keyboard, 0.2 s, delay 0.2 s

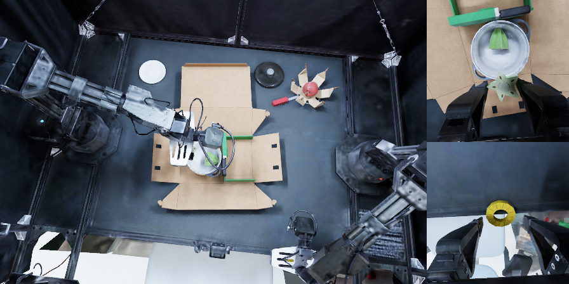R 237 867 -96, 2 100 3, 99 -2 -12, 61. L -63 778 212, 17 98 -3, -11 -1 -99, 44. Camera 897, 1 96 29, 100 -1 0

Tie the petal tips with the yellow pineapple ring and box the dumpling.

L> d1 f3 s1 x44
